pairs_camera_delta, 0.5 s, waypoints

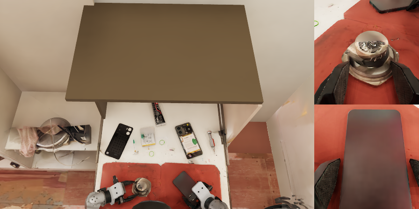R 141 357 1069, -51 -18 84, 74 -59 32, 82. L -91 346 1058, 86 -11 49, 35 83 -43, 47. Camera 1126, 1 -46 -89

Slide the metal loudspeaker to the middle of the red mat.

R: rotation rx=+0.0 ry=+0.0 rz=+0.0 | L: position x=+16 y=+1 z=+0 rotation rx=-0.6 ry=+1.0 rz=+1.0 grip=-1
